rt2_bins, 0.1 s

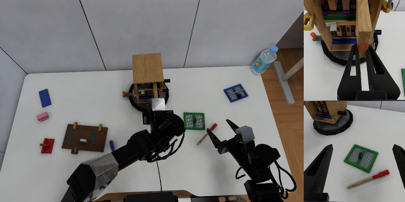R 285 -259 178, 88 39 -26, 38 -92 -10, 83. L 390 -40 168, 92 2 -40, 2 -100 0, 12. Camera 72 -12 879, 42 -1 -91, -5 -100 -1

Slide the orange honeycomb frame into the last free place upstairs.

0 128 128 128 128 128 128 36 130 128 129 128 128 128 255
